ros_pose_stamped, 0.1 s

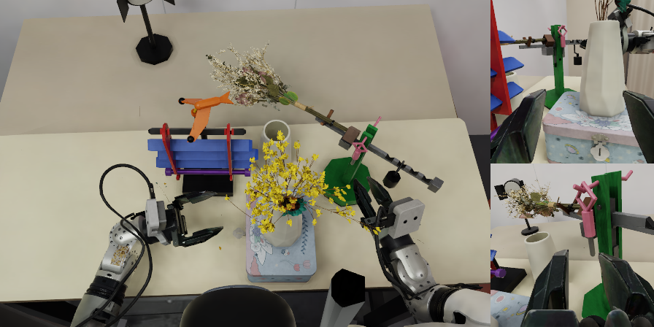R 298 -227 174, 96 29 0, 28 -94 -17, 22. L 268 46 145, 16 -96 23, -98 -18 -3, 60. Camera -9 -3 864, 46 -2 -89, -5 -100 -1
right_pose: {position: {x: 0.2977, y: -0.2269, z: 0.1743}, orientation: {x: -0.707, y: -0.042, z: -0.687, w: 0.161}}
right_gripper: {position: 0.0224}
left_pose: {position: {x: 0.2681, y: 0.0455, z: 0.1446}, orientation: {x: 0.468, y: -0.408, z: 0.608, w: 0.495}}
left_gripper: {position: 0.0599}

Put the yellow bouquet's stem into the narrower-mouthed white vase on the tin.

right_pose: {position: {x: 0.2976, y: -0.2268, z: 0.1744}, orientation: {x: -0.707, y: -0.043, z: -0.687, w: 0.161}}
right_gripper: {position: 0.0226}
left_pose: {position: {x: 0.2731, y: 0.0690, z: 0.1318}, orientation: {x: 0.510, y: -0.420, z: 0.596, w: 0.456}}
left_gripper: {position: 0.0600}
